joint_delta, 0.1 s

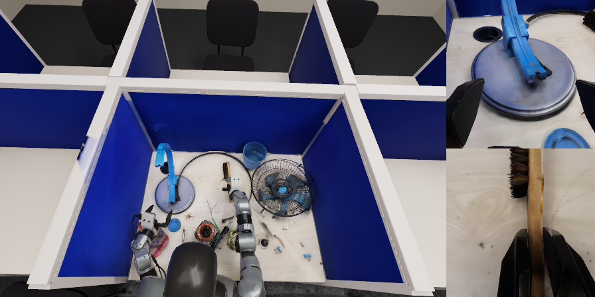R joints -68 -5 -9 54 11 42 8, 436 -72 24, 65 26 -72, 15 -97 -21, 11. L joints -2 6 31 -30 -1 36 -44, 282 219 91, 92 -23 -32, -22 -97 6, 82. Camera 56 -48 1059, 49 2 -87, 7 -100 1

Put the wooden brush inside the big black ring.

R497499504502499501506489
